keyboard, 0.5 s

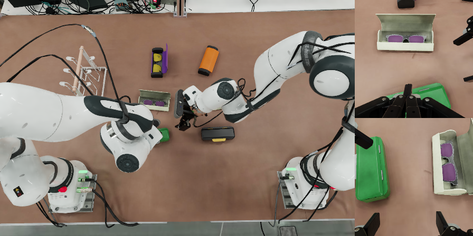R -8 975 360, -52 85 2, 6 1 100, 88. L -129 933 295, 8 81 58, 99 0 -12, 0. Camera 1024, -1 94 35, 100 1 0

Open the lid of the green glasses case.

R> a21 s36 q7 j1 L> d5 f15 s52 q1 j1 x1
